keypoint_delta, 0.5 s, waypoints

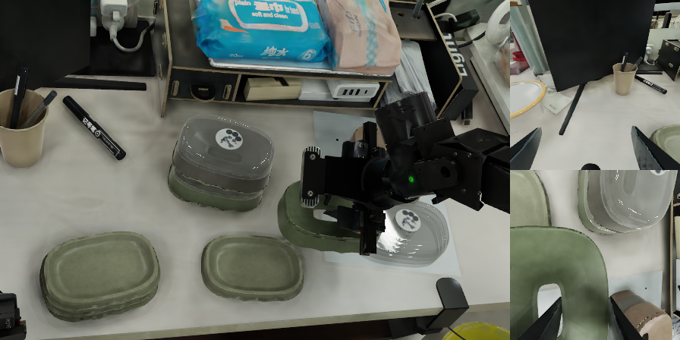R 254 673 525, -31 87 40, -1 -42 91, 41. L -195 629 319, -29 13 95, 96 4 29, 88. Camera 772, 17 76 62, 98 -21 0

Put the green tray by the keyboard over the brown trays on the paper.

R605476591501493516502504490 L500500500
